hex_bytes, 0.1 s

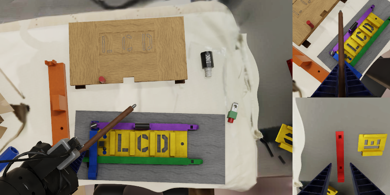R 463 679 114, 1 99 14, 97 -4 25, 44. L -137 627 -65, 45 81 37, 66 -2 -75, 14. Camera 749, 3 100 10, 100 -3 0

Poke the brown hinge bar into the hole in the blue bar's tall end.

80080080080080080093F8288AB82E76F8108B7FFF
